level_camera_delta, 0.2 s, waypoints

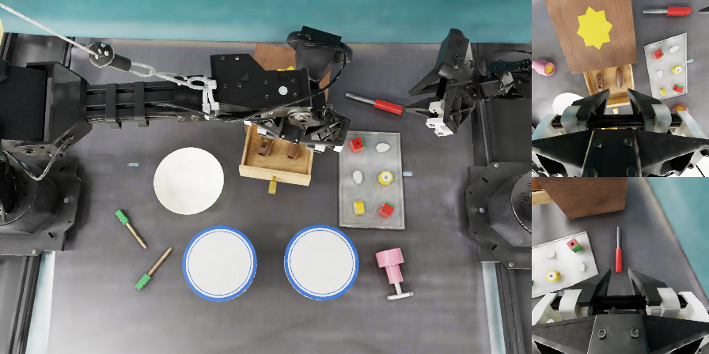R 287 732 381, -61 77 22, 34 0 94, 32. L 46 644 272, 5 98 18, 95 1 -31, 34. Camera 787, -1 96 29, 100 1 0

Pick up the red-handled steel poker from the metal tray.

R500500500500500500501 L503510503497500501501
